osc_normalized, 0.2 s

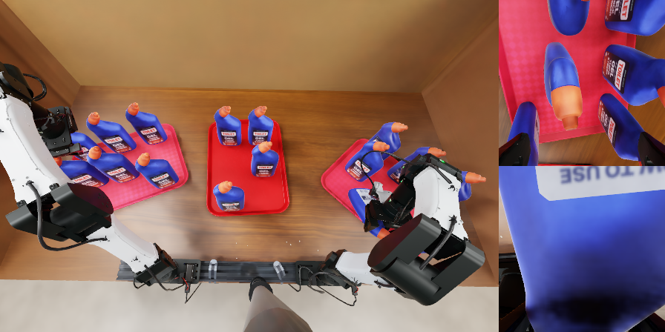R 117 -375 136, -40 10 -91, -16 -99 -4, 56. L 319 477 280, 20 13 -97, 90 37 23, 72. Camera 5 6 811, 42 -1 -91, 1 -100 1

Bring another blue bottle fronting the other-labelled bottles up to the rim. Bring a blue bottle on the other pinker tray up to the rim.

[-0.002, 0.001, -0.005, 0.001, 0.004, -0.006, 0.64, 0.000, 0.000, 0.000, 0.000, 0.000, 0.000, -0.54]
